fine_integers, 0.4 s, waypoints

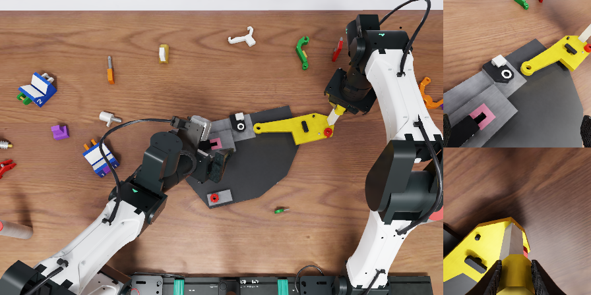R 412 -259 116, 0 -4 -100, -53 -85 3, 22. L 313 44 135, 62 -59 -53, -52 -80 29, 95. Camera 41 24 908, 32 0 -95, 0 -100 0
41240,-25936,11599,29876,-8563,183,2191,31308,4366,13464,23191,-4919,11245,9500

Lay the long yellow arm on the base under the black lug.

41793,-24811,10648,29962,-8620,197,0,31309,4340,13479,23175,-4927,11260,9500
